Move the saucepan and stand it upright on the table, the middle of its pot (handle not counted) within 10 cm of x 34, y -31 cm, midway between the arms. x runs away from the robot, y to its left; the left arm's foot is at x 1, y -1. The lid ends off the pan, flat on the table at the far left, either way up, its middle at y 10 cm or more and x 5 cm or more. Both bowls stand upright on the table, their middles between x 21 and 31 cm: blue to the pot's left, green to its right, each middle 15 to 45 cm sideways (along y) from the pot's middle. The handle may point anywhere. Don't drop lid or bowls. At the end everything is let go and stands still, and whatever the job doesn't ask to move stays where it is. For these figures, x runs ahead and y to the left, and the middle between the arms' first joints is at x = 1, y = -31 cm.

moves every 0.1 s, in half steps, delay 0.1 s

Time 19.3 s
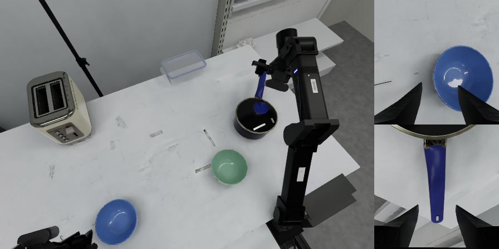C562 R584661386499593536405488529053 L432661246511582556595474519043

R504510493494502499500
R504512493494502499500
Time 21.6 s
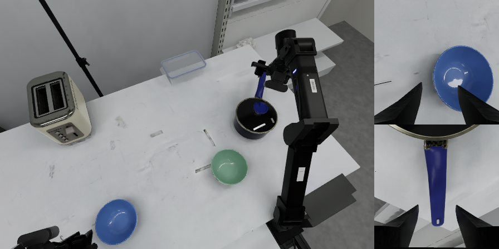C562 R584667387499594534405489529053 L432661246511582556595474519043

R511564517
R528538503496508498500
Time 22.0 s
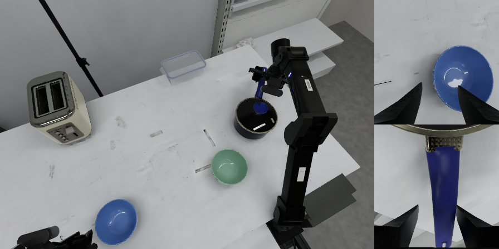C562 R587674389500594533406489531053 L432661246511582556595474519043

R572506447475546505500
R577508434469556509500
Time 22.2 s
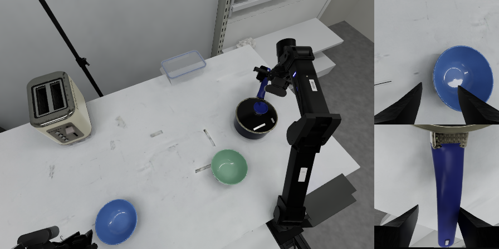C562 R593673386501595530411488543053 L432661246511582556595474519043

R572514427465560511500
R561518417465558516500
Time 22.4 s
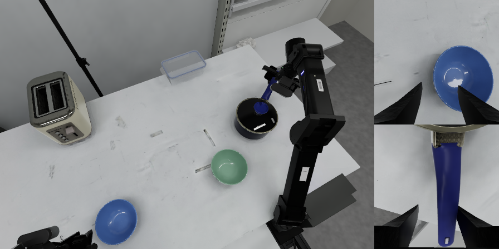C562 R600672381502598522420488559053 L432661246511582556595474519043

R553516410463558519500
R543512408468558522500
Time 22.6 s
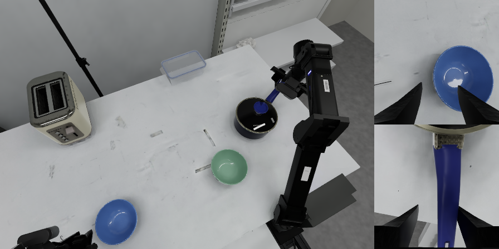C562 R606673375500599513433490573054 L432661246511582556595474519043

R535508406472558524500
R525506407476556528500
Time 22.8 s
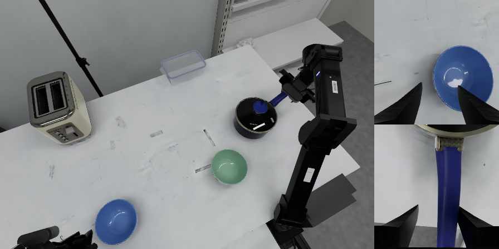C562 R609673367494600506447492585054 L432661246511582556595474519043

R517504410480556530500
R506502409481554533500
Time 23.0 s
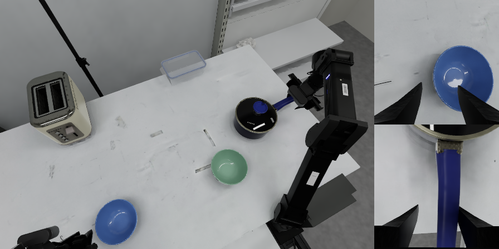C562 R612673359486599503464492593054 L432661246511582556595474519043

R498502411480554535500
R489502416483554538500
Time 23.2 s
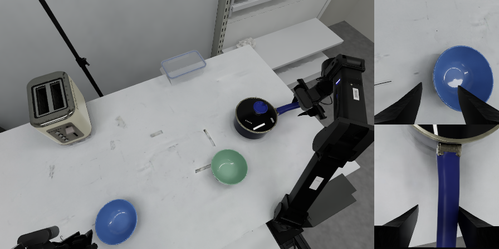C562 R613673351477597502480493598054 L432661246511582556595474519043

R482500417483554541500
R475498422488554541500
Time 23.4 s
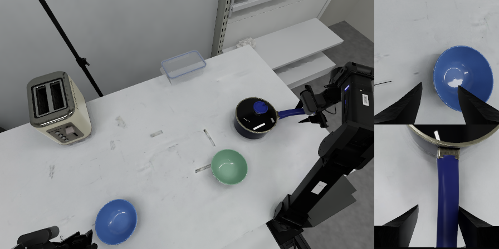C562 R612673344466594504498495600054 L432661246511582556595474519043

R472498427493554539500
R465496432499554538500
